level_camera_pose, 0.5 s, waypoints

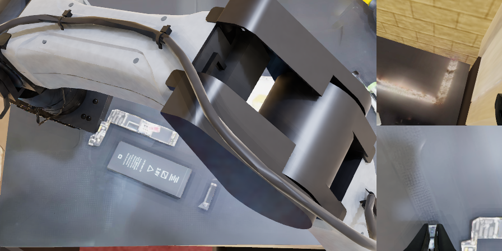R -123 680 284, 10 97 23, 93 -1 -36, 7. L -346 407 138, -27 59 77, 94 -2 34, 98. Camera 700, 1 94 35, 100 -1 0
R469670321510597523593499464007 L413602285473559577594498534098

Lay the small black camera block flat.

R471670322513596526592497462001 L413602285473558577594498534098
